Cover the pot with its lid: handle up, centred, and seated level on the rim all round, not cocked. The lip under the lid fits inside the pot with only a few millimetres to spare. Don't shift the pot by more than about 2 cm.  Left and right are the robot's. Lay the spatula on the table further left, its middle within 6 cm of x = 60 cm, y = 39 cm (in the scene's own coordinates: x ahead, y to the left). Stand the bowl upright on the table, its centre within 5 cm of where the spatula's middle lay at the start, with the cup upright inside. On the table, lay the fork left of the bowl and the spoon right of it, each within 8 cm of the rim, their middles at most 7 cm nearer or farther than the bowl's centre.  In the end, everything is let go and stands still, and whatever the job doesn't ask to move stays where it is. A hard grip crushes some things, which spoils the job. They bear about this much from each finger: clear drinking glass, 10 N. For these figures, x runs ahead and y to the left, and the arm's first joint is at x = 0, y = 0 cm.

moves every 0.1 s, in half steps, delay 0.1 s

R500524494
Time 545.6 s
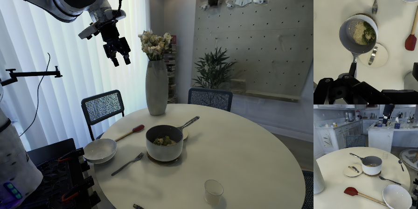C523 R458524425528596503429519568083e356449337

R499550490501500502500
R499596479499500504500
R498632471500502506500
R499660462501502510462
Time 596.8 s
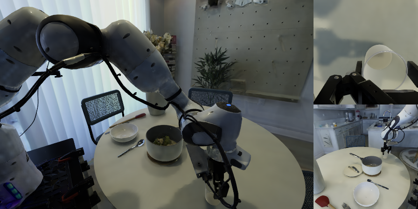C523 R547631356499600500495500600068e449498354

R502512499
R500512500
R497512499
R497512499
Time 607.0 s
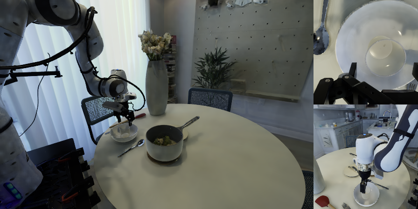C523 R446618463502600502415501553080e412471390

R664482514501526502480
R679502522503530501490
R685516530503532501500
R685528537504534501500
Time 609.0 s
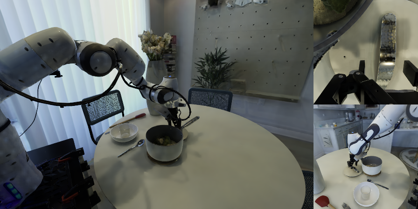C523 R520632467507600505446500584060e437510394

R503524516499506498500
R501524515499506498500
R501524515499506498500
R500524513499506498500
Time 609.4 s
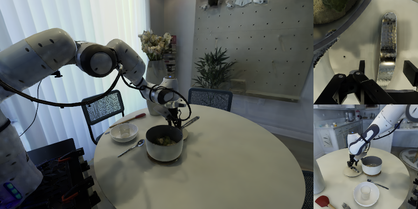C523 R520633467508600505446500584060e437511395

R500522513
R501516510
R502508506
R505500502
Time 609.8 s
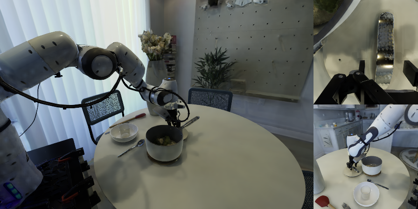C523 R520636469508600505448500585060e437514396

R504496499
R503494497
R499496496
R497498497
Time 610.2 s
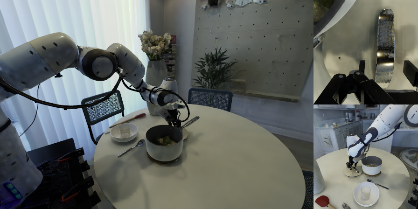C523 R521636469509599505448501585060e437514397

R497498497
R497498497
R497498497
R497498497
R497498497
R495498498501500502460
R495498498501500502460
R496498499501500502460
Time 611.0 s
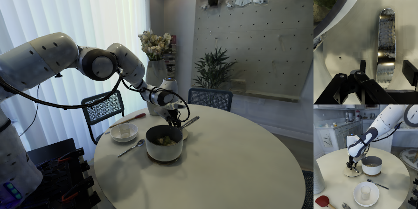C523 R521636469509599505448501586048e437514396

R494498500501500502460
R494498500501498502462
R496498499501498502472
R495498498499498503473
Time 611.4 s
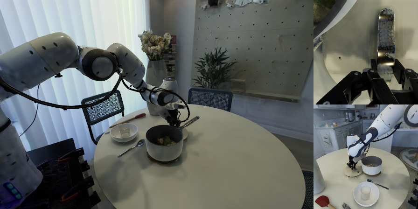C523 R521636469509599505448500586027e437514396

R495498498498498501473
R495498498498498501473
R495498498
hold
hold
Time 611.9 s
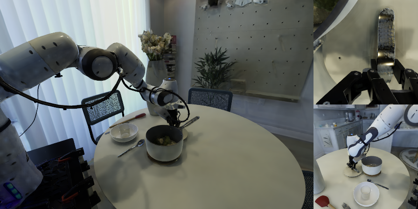C523 R520636469508600505448500586027e437514396

hold
hold
R502498499
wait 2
R500484519
R499468539
R500432555
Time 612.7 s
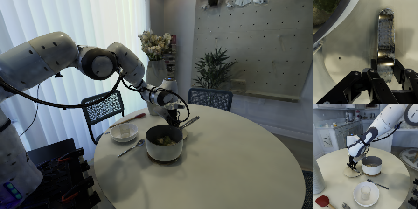C523 R520635469508600505448500585027e437513396

R504400566
R509364550
R511342530501506497490
R508332504501508497490
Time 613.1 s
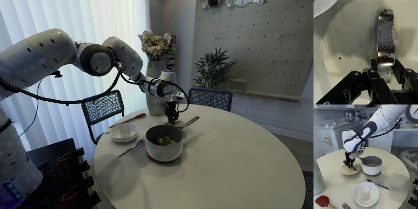C523 R518623476507600504445501584027e434509398

R502330482502508499490
R484368438502508499490
R468408397503508501490
R453452362503508501490
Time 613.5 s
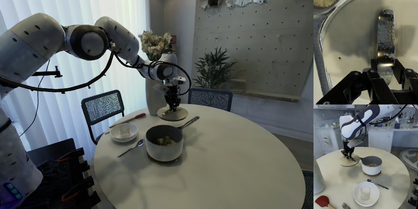C523 R519599472509600503446502584027e430493392

R447478345504506501490
R443488340506502500490
R442488340506502500490
R445482356508502497490
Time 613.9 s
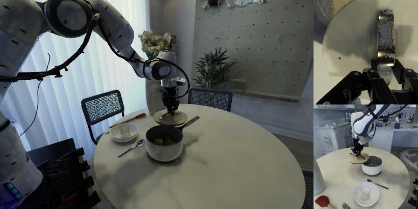C523 R514598451507600502447502585027e427479383

R450478371507502495490
R461480401507502495490
R471482425509502495490
R486492454509502495490
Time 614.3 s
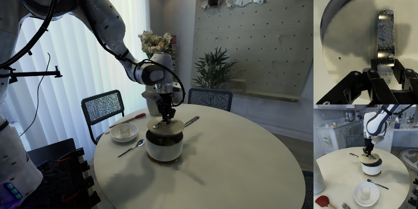C523 R505599428505600501447502585027e421468374

R497502473508502493490
R508506493508502493490
R514508504508502493490
R521504512508502493490
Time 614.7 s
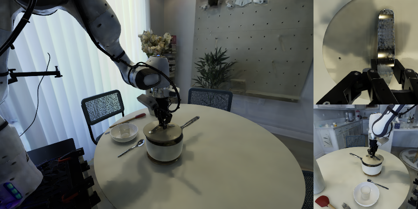C523 R501602423505600502447501585027e419465371

R526500514508502493490
R531496517508502493490
R533494516508504493490
R534492518508504493490
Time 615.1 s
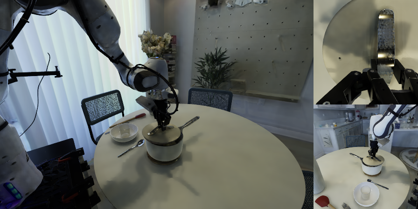C523 R500603422505600502447501585027e419465371

R534492518508504493490
R532492518508504493490
R532492518508504493490
R529494515506502494490
R521498512
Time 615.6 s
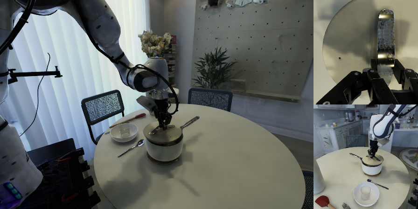C523 R503602423508600504448500585027e420465371

R516500509
R511502507
R506502506
R503502503
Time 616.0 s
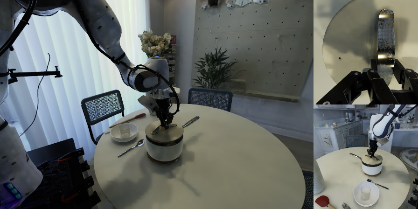C523 R505602424509599505448500585027e420466371

hold
hold
hold
hold
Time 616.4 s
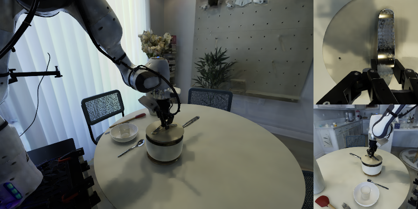C523 R505602425509599505448500585027e421466371

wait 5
R497504499
R497510499
R497512499
R497512499
R499512498
R500510500
R502514499
